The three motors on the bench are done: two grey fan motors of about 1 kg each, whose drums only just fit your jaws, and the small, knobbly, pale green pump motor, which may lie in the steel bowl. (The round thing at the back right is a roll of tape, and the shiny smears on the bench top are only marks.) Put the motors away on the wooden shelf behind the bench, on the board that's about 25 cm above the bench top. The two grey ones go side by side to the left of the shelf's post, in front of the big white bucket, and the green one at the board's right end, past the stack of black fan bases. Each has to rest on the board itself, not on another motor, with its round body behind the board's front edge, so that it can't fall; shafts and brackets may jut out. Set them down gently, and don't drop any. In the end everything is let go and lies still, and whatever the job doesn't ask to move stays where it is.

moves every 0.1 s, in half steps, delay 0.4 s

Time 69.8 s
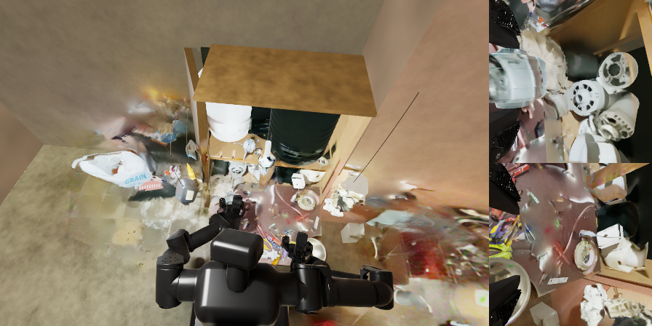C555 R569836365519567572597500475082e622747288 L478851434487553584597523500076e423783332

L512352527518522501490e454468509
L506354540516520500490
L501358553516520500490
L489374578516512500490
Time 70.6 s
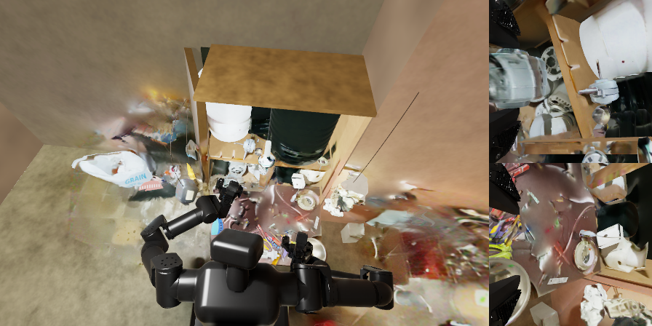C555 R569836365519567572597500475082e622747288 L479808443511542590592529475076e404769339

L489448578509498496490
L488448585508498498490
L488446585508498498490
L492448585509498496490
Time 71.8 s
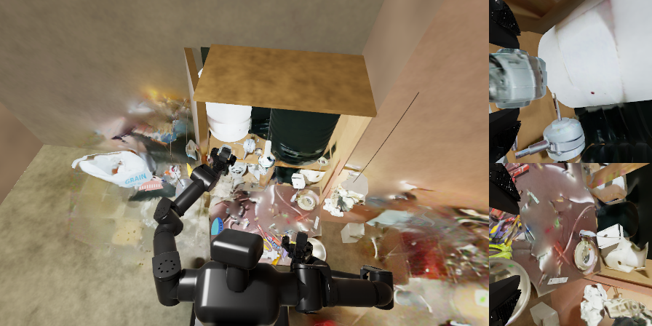C555 R569836365519567572597500475082e622747288 L471800487513541590592528473076e422756355

L509488533507502499490
L510478524507500499490
L512474516508500498490
L511476513508502498490
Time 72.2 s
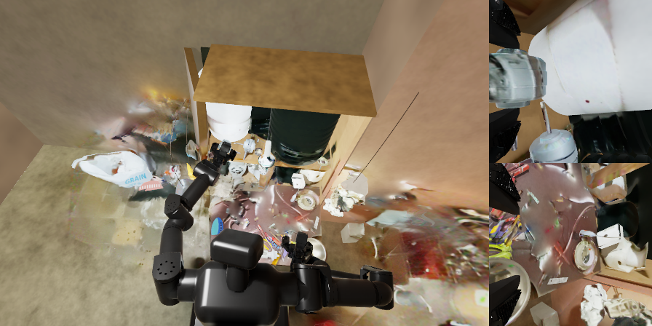C555 R569836365519567572597500475082e622747288 L470801494512541590592529474076e433752358

L510476510507502499490
L510480510505502498490
L511484509505502498490
L510484508
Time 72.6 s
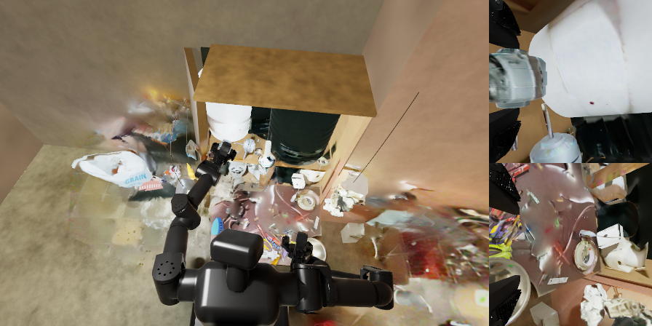C555 R569836365519567572597500475082e622747288 L470803496512540591592529475076e440751359

L511488506
L509492505
L509494505
L508498502
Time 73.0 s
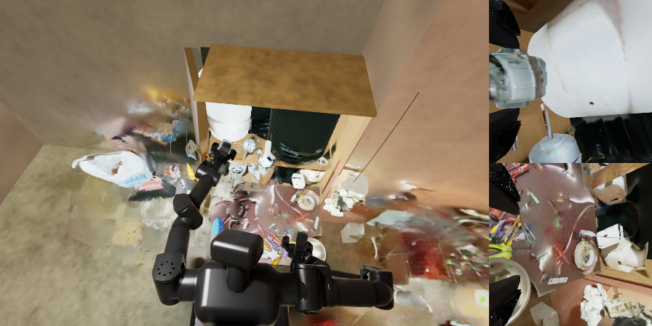C555 R569836365519567572597500475082e622747288 L470804497512539591592529475076e442750359

L506496501502500501514
L506496501500502500507
L506496501501502498506
L506496501
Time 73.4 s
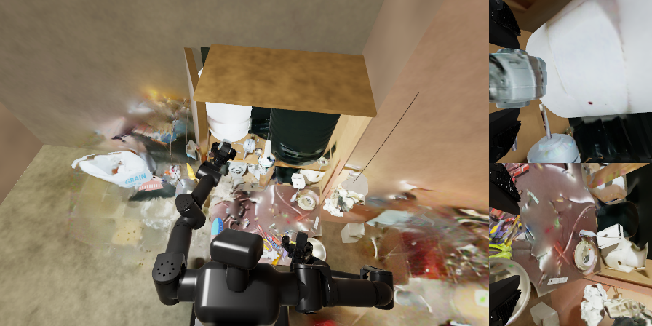C555 R569836365519567572597500475082e622747288 L471803497512538592592529475076e445750359

L507498499
L505500498
hold
hold
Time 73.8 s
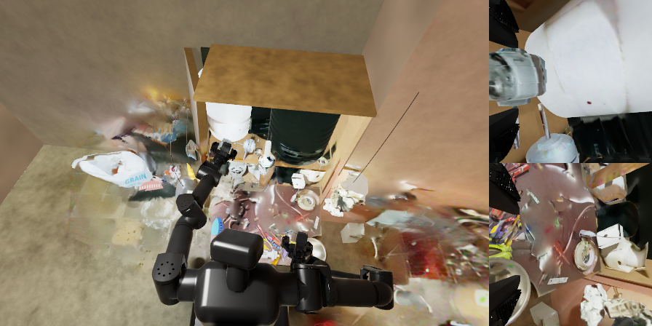C555 R569836365519567572597500475082e622747288 L471803498513537592593529475082e446749359

hold
hold
hold
hold
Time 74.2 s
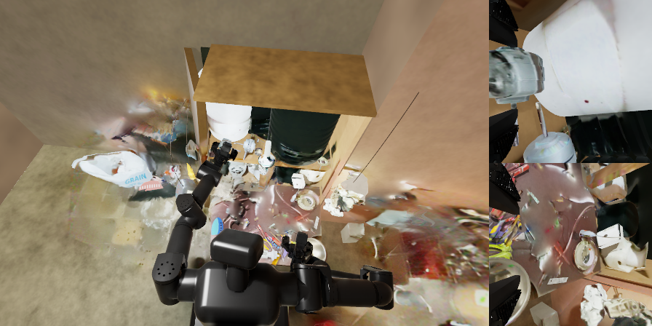C555 R569836365519567572597500475082e622747288 L472802498513537592593529475083e441751359

L499490481
L495478463
L493474442498498495500e372540475
L499476431497496489500
L502486446496498491500
L501490448495496488500
L496492436494492483500
L500496443494494483500
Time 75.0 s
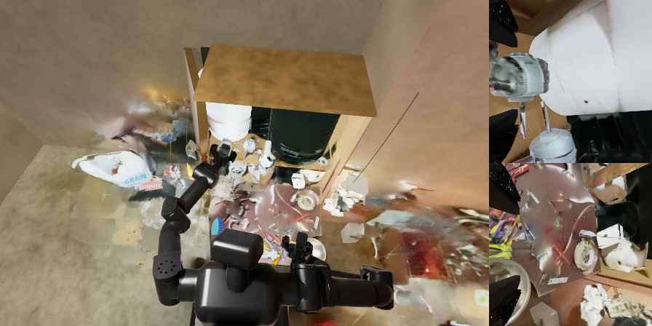C555 R569836365519567572597500475082e622747288 L471799487512538592594525477083e424757355

L498498451494494485500
L497494455495494488500
L500494459497496489500
L497496469498496492500
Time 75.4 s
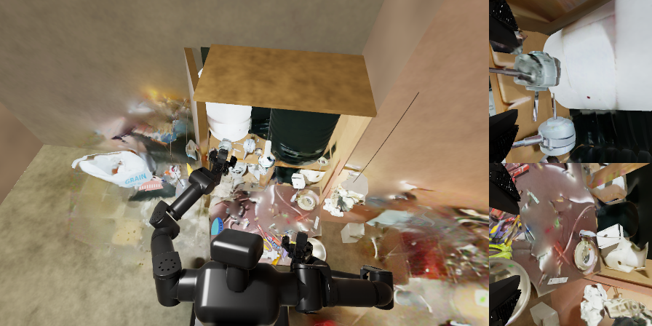C555 R569836365519567572597500475082e622747288 L471797476513541590597514480083e414761350

L496498477497496494500
L498496483498496495500e496514486
L497496485498498495500e496514486
L497498485
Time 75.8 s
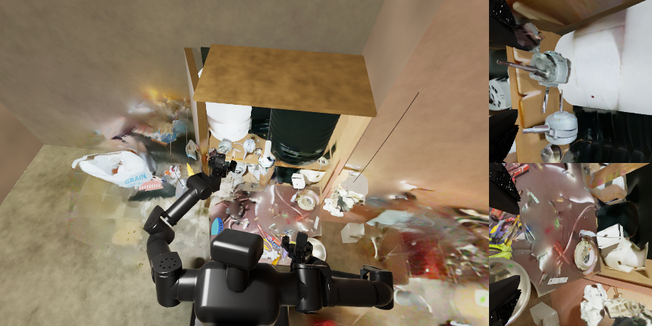C555 R569836365519567572597500475082e622747288 L471797468513543590598507483083e409765345

L499496486500498496500
L499496486498496495500
L499498486
L498494495
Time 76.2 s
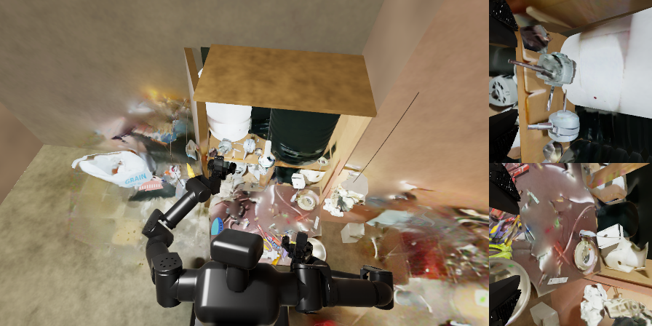C555 R569836365519567572597500475082e622747288 L471797464513543589599503484083e408767343

L496498500
L497496501
L497496501
hold
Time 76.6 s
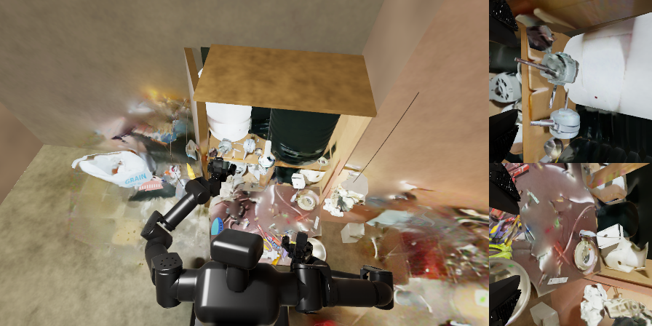C555 R569836365519567572597500475082e622747288 L471797461513544589599500486083e407768341

hold
hold
hold
hold
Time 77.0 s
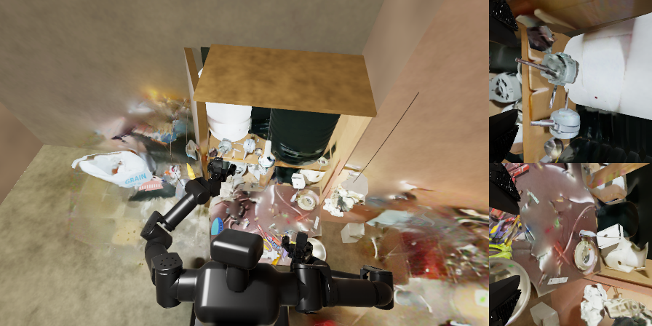C555 R569836365519567572597500475082e622747288 L471797461513544589599500486083e406768341

hold
hold
hold
hold
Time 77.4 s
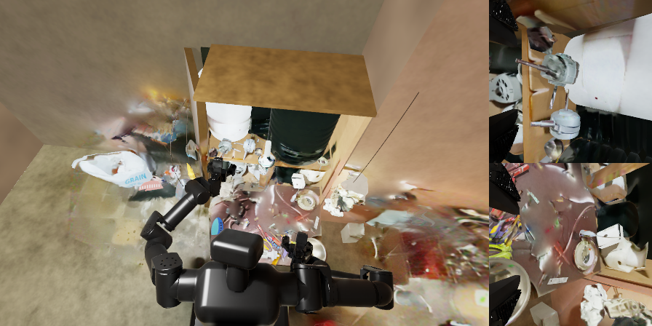C555 R569836365519567572597500475082e622747288 L470797461513544589599500486083e406768341

hold
hold
hold
hold
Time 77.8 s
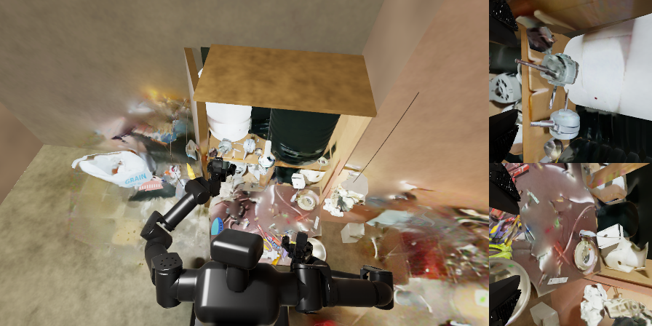C555 R569836365519567572597500475082e622747288 L470796461513544589599500486083e406768341

done
